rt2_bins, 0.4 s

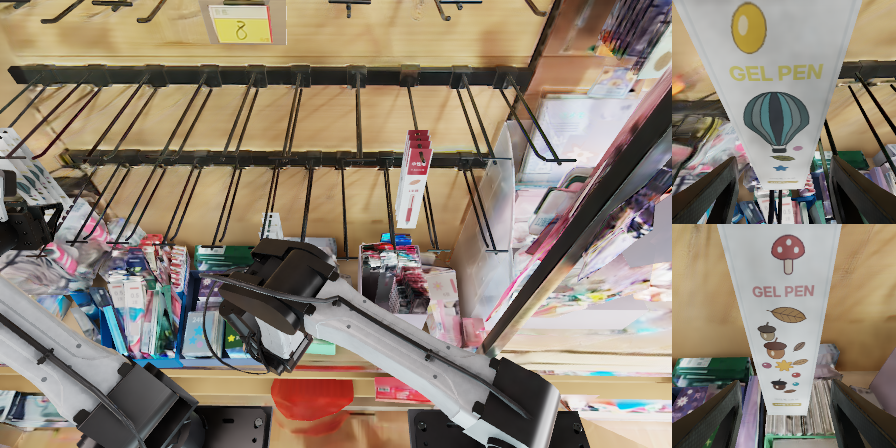R 360 145 303, 96 1 -28, 1 -100 0, 61. L 361 540 518, 92 -1 -40, -1 -100 -1, 61. Camera -82 -1 1051, 61 2 -79, 2 -100 -1

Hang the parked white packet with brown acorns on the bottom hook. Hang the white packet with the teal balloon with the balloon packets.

0 104 126 133 128 121 127 94 103 127 134 128 107 128 94
